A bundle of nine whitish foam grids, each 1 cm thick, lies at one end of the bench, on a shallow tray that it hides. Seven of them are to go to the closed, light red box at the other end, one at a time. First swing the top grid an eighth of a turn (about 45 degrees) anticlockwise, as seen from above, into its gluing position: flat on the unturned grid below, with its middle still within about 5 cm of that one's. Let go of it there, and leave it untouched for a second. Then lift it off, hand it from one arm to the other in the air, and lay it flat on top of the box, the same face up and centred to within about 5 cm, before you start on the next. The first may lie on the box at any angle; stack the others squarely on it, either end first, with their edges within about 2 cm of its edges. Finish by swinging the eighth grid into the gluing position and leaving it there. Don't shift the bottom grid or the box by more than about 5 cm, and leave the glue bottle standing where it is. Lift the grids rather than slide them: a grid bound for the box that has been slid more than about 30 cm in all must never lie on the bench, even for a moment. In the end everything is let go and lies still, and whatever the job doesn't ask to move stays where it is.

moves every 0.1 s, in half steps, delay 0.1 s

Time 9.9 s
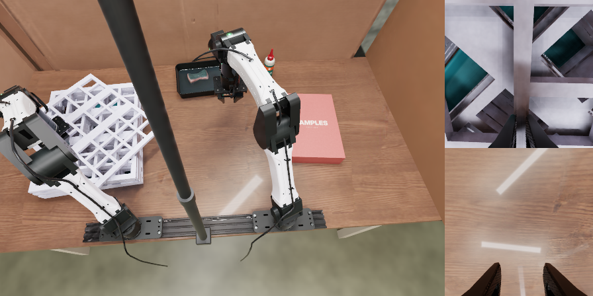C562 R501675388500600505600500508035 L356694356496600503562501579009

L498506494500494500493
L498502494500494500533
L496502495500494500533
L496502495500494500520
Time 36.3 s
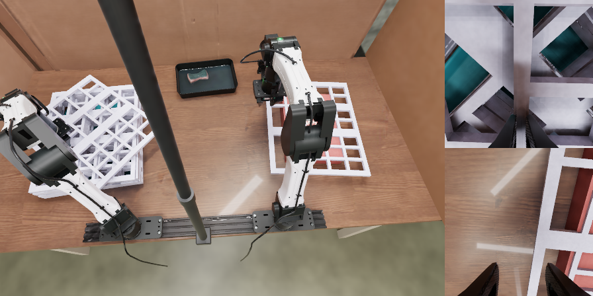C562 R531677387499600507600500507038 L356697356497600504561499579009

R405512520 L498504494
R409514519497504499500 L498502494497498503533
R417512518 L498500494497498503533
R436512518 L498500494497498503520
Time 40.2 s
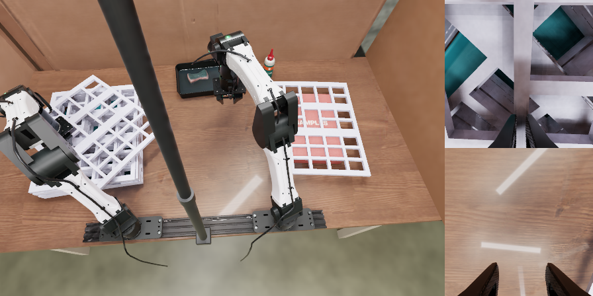C562 R500678390500600505600499508038 L362693357496600502564501577009

L578478524503520503493
L584492516500520500493
L583500514497518499493
L582498512497518499493
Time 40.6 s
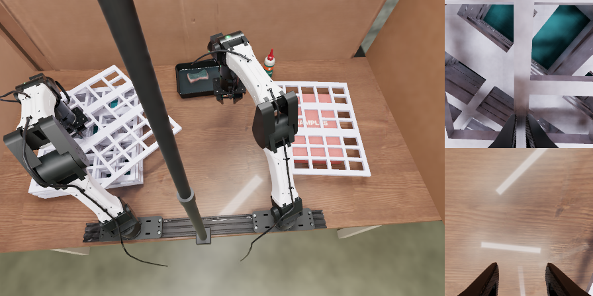C562 R500678390500600505600499508038 L376689363495600505574500568009

L580496512497518499493
L580494512497518499493
L580496512497518499493
L580496512496518499493
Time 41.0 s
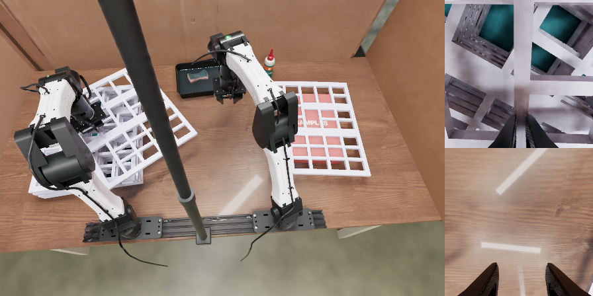C562 R500678390500600505600499508038 L390688368496600506582500558009

L580496511496518499493
L579494513498518501493
L576492518500518500493
L574490519501516502493
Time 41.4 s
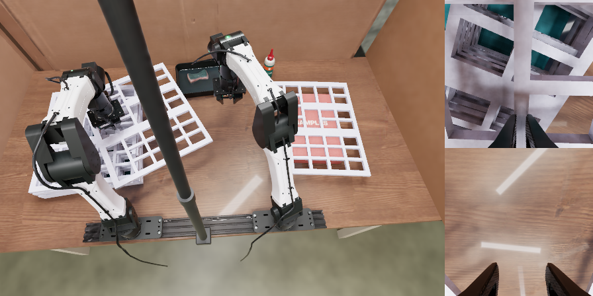C562 R500678390500600505600499508038 L404688371497600505588500547009

L574488523501516502493
L574486530501518502493
L574490531500518500493
L574500531498518501493
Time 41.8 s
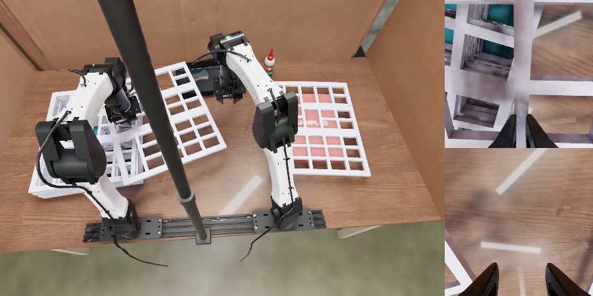C562 R500678390500600505600499508038 L418685375498600507593500536009

L576504529496518501493
L576504529498518501493
L576504529498518501493
L573504528498518501493
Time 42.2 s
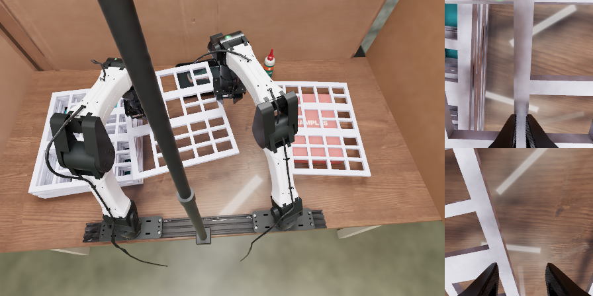C562 R500678390500600505600499508039 L432685379499600507597500524009

L567506528496516501493
L548506522496512501493
L539508520499510503493
L534506518499508503493
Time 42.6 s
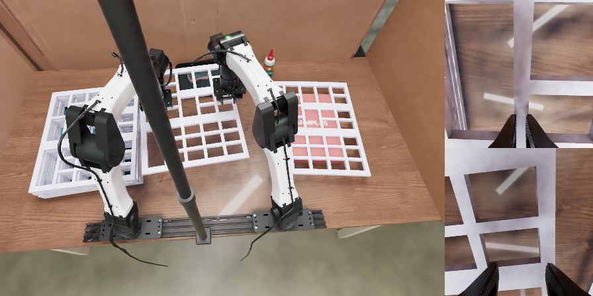C562 R500678390500600505600499508039 L442685382499600507599500516009

L533506516499508503493
L526508514496506501493
L521510512496506501493
L517510511
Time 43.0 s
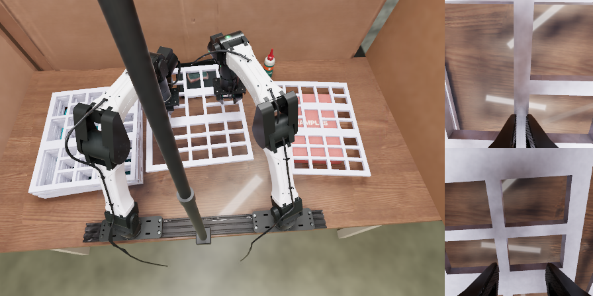C562 R500678390500600505600499508039 L447685384499600507599500512009

L513508508
L513508508496504501493
L514508510
L517510511498504501493
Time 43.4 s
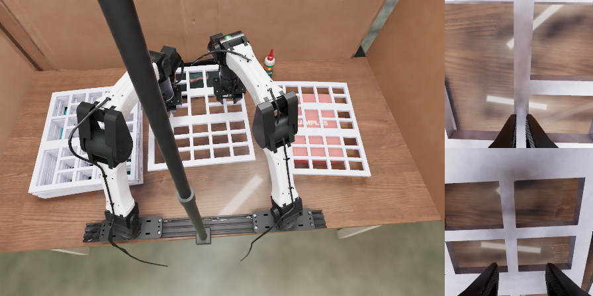C562 R500678390500600505600499508039 L449685384500600507599500510009

L513510508
L508508506
L505508507
L503508508
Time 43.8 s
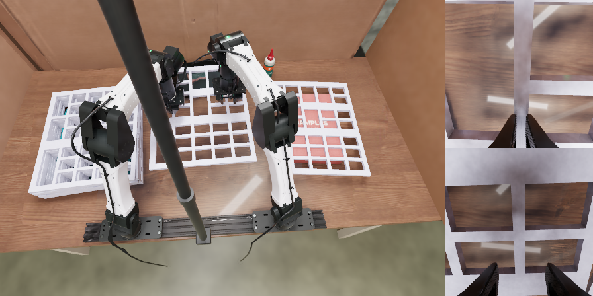C562 R500678390500600505600499508039 L450685385500600507600500509009

L503508508
L503510508
L501508504
L501506502
hold
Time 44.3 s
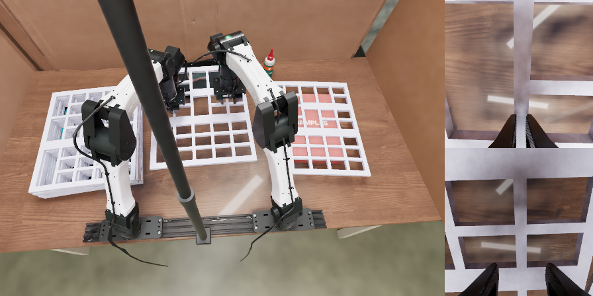C562 R500678390500600505600499508039 L451686385499600506600500509009

hold
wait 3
R502514499500498500500
R504524499
R505532496
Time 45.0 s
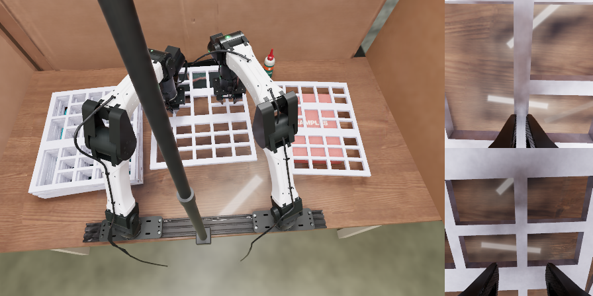C562 R500680391500600505600499508039 L451686386499600506600500509009

R507520491
R506510494
R506508494
R504508494
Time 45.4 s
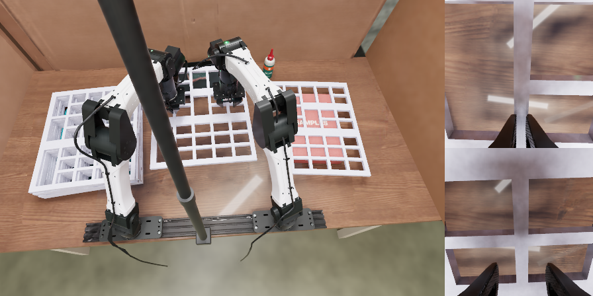C562 R500684390501600504600499508039 L451686386499600506600500509009

R506508494
R506504494
R506500494
R506490494
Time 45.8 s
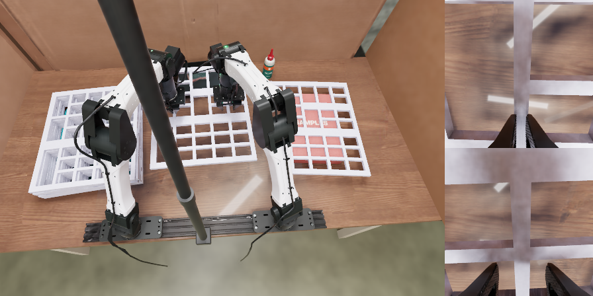C562 R500688390501600503600498508039 L451686386499600506600500509009

R505484496505498502500
R505484496505498502500
R505484496505498502500
R505482496505498502500
R505484496505498502500
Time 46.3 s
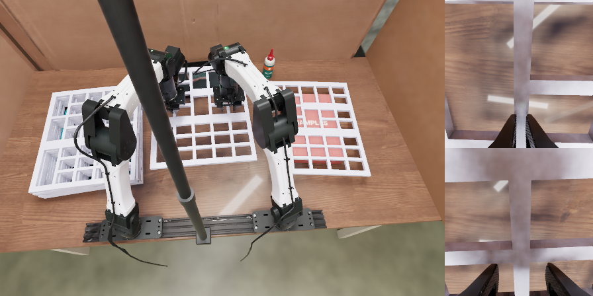C562 R501688390501600503600499508039 L451686386499600506600500509009

R504488499
R504496499
hold
hold
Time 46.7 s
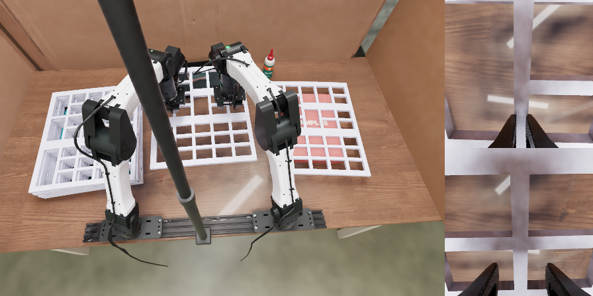C562 R501686389500600505600499509039 L451686386499600506600500509009

hold
hold
hold
R500500500500500500462
R500500500500500500462
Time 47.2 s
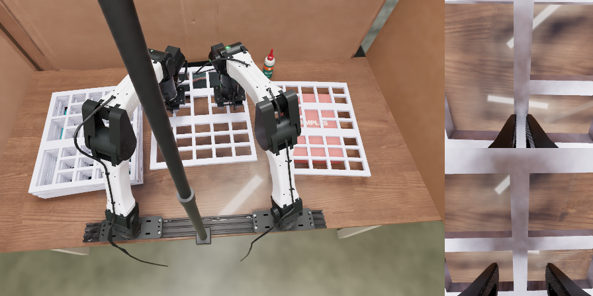C562 R501687389500600505600499510026 L451686386499600506600500509009

R500500500500500500487
R500500500500500500492
R500500500500500500492
R500500500500500500492
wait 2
L500500500500502500527
L500500500500502500527
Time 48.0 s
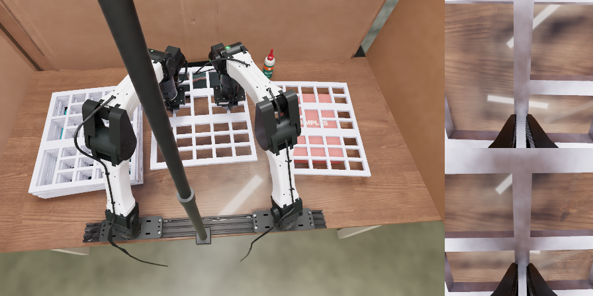C562 R501687389500600505600500510009 L451686385499600506600500509013

L500500500500502500518
hold
hold
hold
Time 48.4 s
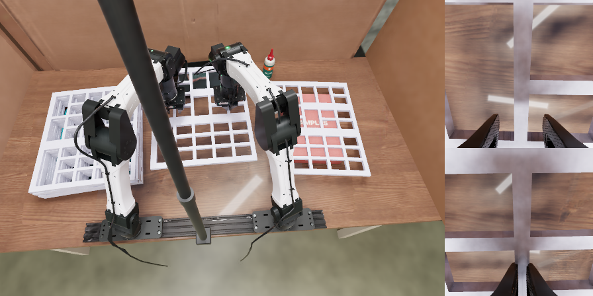C562 R501687389500600505600500510009 L451686385499600506600500508035

L500484500
L500468500
L501456504
L502454506
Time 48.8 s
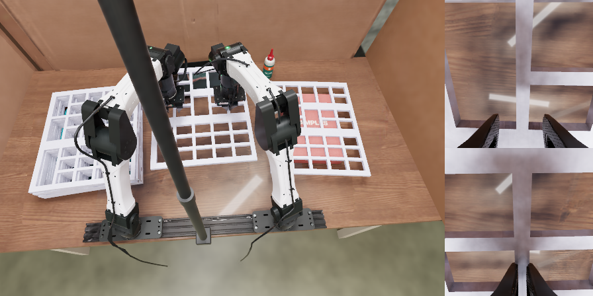C562 R501687389500600505600500510009 L451681385499600506600500508035

R511500501 L492468503
R521500499 L484482501
R548500498500502500492 L456494496
R574498500 L432494494500498500500
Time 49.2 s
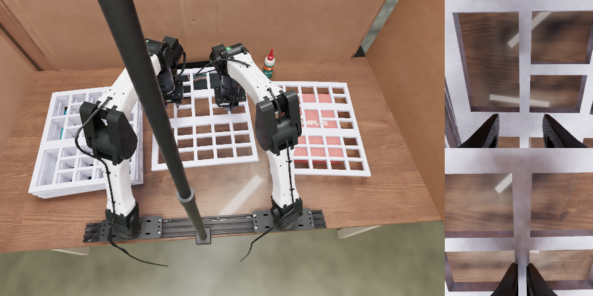C562 R502687389500600504600499510009 L450678385499600506600500507035

R587496500502504499492 L411496486
R588498497 L407490481
R585504496500500500492 L411484480
R585508496 L415484481504500499500
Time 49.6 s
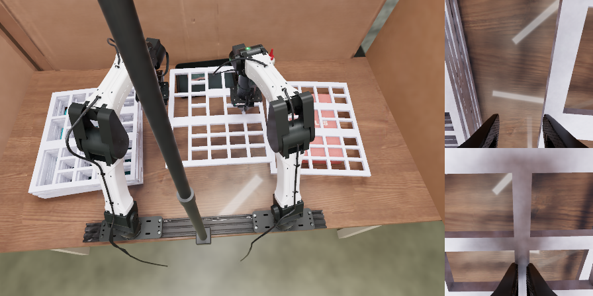C562 R518687388501600505600499506009 L435679384498600504600502509035

R585510496498500501492 L414490479
R583510495 L417496480
R582510493 L416500478
R580510493501498502492 L416500478
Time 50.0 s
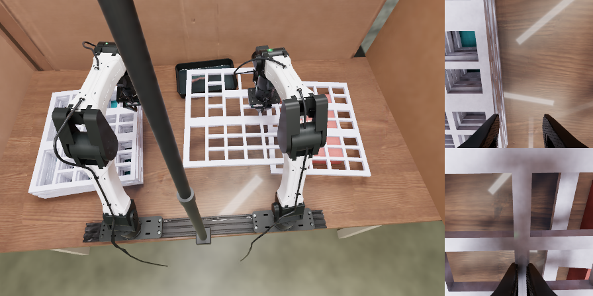C562 R533689388501600505600498503009 L420679382497600503599503511035

R580512493 L418502477505502496500
R581512495 L419506479505502496500
R551508495 L449500482
R551508495499496504492 L451504481502504495500
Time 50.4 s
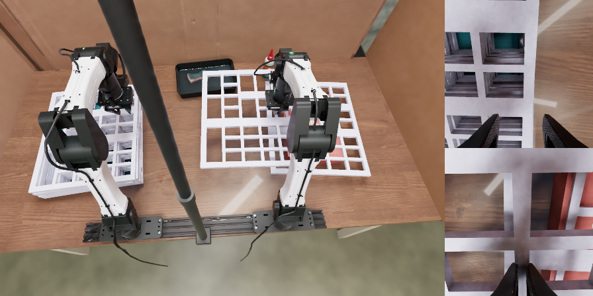C562 R548691387502600505600498501009 L406681380496600504599503512035

R558512497 L443506482502504495500
R575514495499500504492 L427512479
R580516493 L420516477503500497500
R578518494499498504492 L424522477
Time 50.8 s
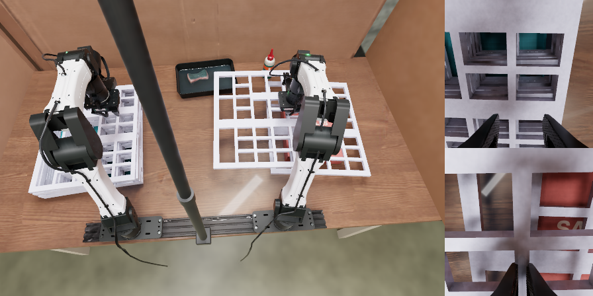C562 R560692387502600506600498500009 L394683379496600505599503512035

R576524495498498505492 L426524477501502496500
R576528495496498508492 L425526479500502494500
R575532497496498508492 L426534481499502492500
R577534501496498508492 L426538483499504492500
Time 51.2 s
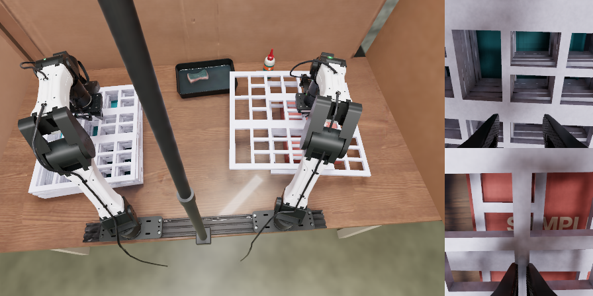C562 R574694384503600506600498498009 L380685376495600505599504514035

R579528507498496507492 L426532488500504494500
R580522512500496506492 L425524490502504493500
R582520512500498506492 L420518496504502494500
R582520510500498506492 L418514495507502495500
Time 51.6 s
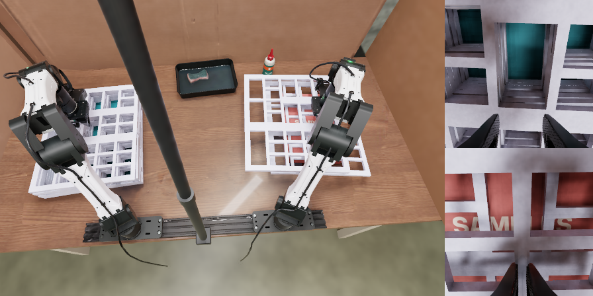C562 R587696384502600505600498497009 L369690373497600503599503514035

R579520507498498507492 L421512493505502496500
R549518506498496507492 L449506499505502496500
R542518507498496507492 L456504500505502496500
R541516507499498509492 L460502499505502496500
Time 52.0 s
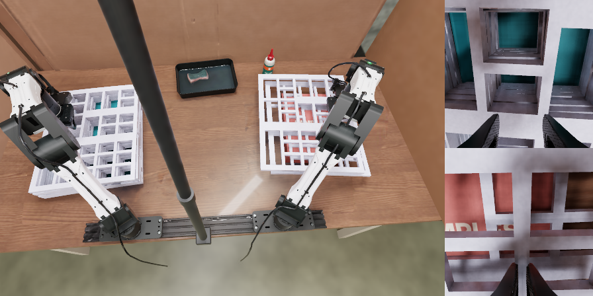C562 R600697384503600506600497496009 L356692372496600504599503513035

R545518508499500509492 L454504497504500494500
R535520503499500509492 L466504495504500494500
R525524504499498509492 L473504496504500494500
R517524507499498509492 L480502498504500494500
